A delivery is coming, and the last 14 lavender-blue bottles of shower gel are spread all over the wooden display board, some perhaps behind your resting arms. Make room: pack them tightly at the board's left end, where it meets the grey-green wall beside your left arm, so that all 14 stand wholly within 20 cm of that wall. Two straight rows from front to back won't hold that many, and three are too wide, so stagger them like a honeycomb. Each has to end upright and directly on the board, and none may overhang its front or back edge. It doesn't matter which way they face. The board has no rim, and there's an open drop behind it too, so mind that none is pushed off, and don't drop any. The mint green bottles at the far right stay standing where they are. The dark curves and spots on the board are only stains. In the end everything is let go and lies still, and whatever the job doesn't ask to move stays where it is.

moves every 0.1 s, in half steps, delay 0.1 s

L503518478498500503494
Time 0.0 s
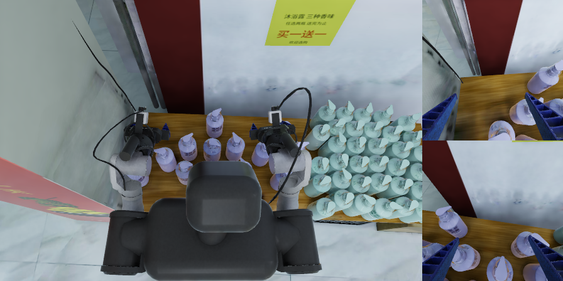C570 R553781374487560579599501516104e564775270 L442782372510559580599498489103e434776265

L507536459494498505494
L512544447492496502489e480496440
L512544447493496500492e470492438
L510548446493496503489
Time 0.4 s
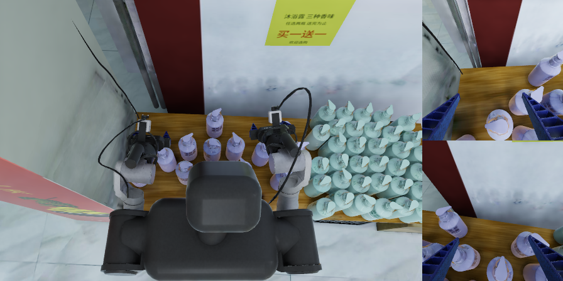C570 R553781374487560579599501516104e564775270 L443790363506563577600500492091e433776255

L512546447492494502492
L512546447491494499489e480486448
L511544449493494500492e466482450
L507528468
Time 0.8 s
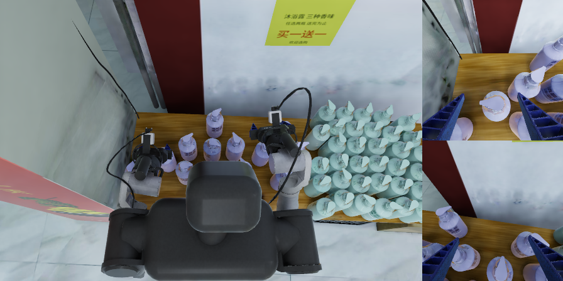C570 R553781374487560579599501516104e564775270 L444800352501568574600500498078e430774244

L511522474496500499492
L506524470496496499493e475486476
L507528468496496499500e469484478
L506516480
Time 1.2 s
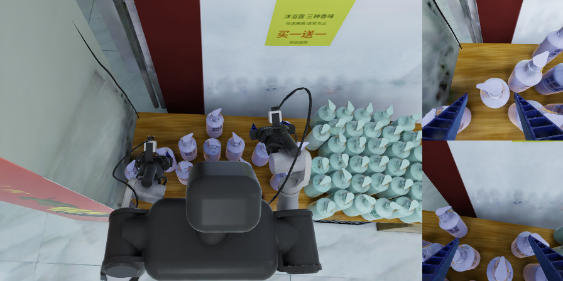C570 R553781374487560579599501516104e564775270 L446804347500570572600500500071e428772239

L504514483497500501493
L503514485496498499493
L505514486e479492495
L502512487e473490496
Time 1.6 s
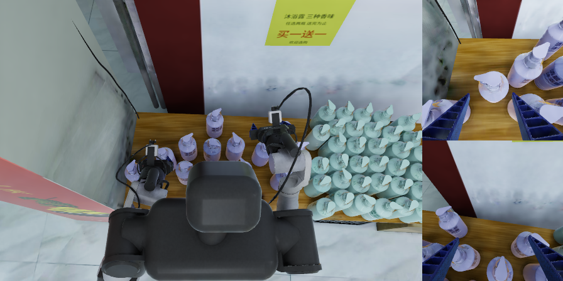C570 R553781374487560579599501516104e564775270 L447807344500571571600500500064e426770237

L502510489
L502510489498498499500
L502510489
L504508491e488496499
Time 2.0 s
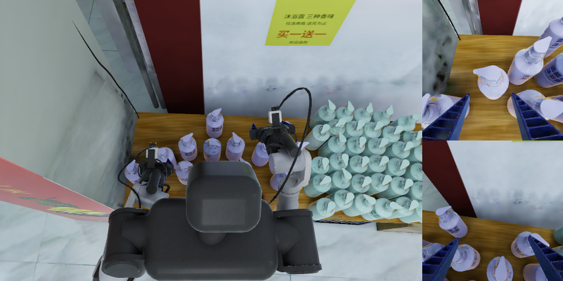C570 R553781374487560579599501516104e564775270 L447809342499571570600500501064e423769235

L503506492e483496503
L502502497
hold
hold
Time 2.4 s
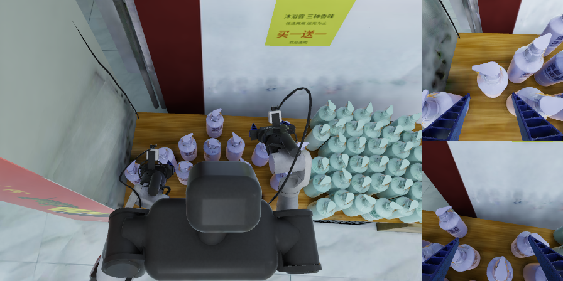C570 R553781374487560579599501516104e564775270 L447810341499572570600499501064e422768235

hold
L500516514
L500532529
L498538535
L495538538
L497538539
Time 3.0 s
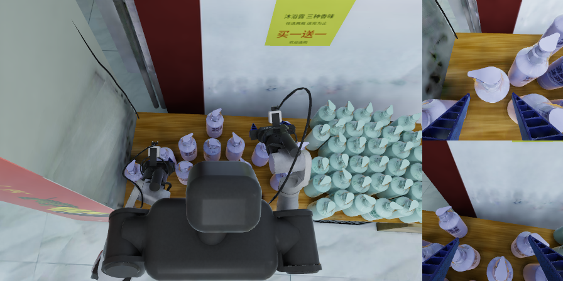C570 R553781374487560579599501516104e564775270 L447816347500572570600500501064e422770239

L498538538
L498532530e492506536
L497524522e488504531
L499512512499500502460
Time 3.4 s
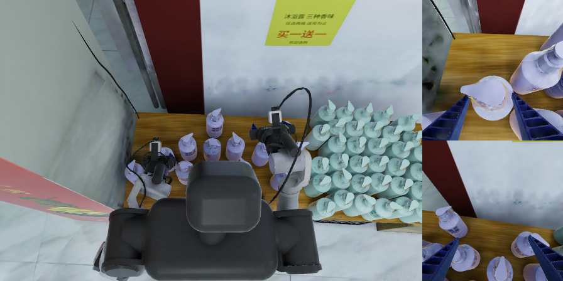C570 R553781374487560579599501516104e564775270 L447823354499572570600500502064e422772246

L502504504499500502460
L502502501500500500460
L498502499500500500466
L498502499498500499466
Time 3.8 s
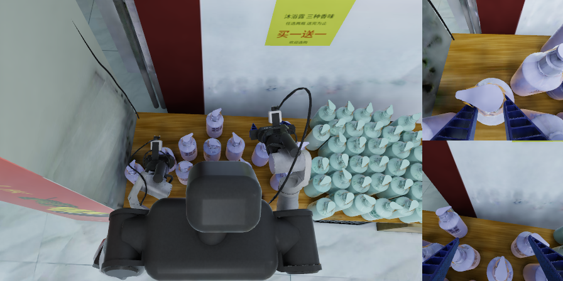C570 R553781374487560579599501516104e564775270 L447824355499572570600500501034e422772247

L498502499498500499466
L497488505
L493474510499498502490
L482470536502490501490
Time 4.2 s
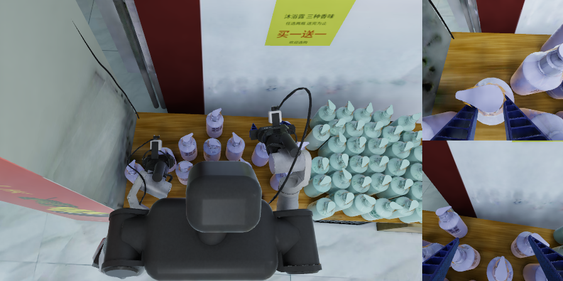C570 R553781374487560579599501516104e564775270 L446824354498574567600500502034e422773250

L476466563506486499490
L472472576506484499490
L470484572504482501490
L472488573504482501490e501500569
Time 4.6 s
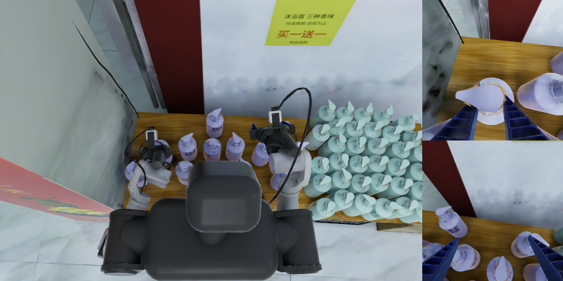C570 R553781374487560579599501516104e564775270 L441821366490573567599500514034e424774260

L470488572504482501490e497496571
L470486572503484502490
L470488572503484499490
L469486573504482501490
